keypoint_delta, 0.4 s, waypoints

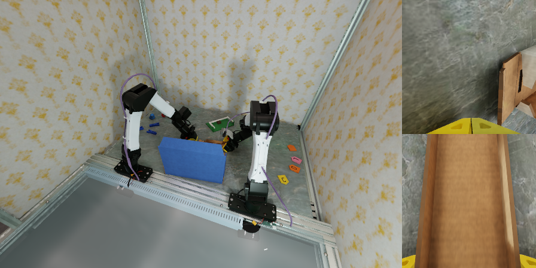R 142 696 731, -70 71 14, 20 1 98, 53. L -37 689 767, 63 77 -13, 75 -64 -16, 0. Camera 710, 0 64 77, 100 0 0

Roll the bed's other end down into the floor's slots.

R501500502502500506497501488 L495507500504495498505496497
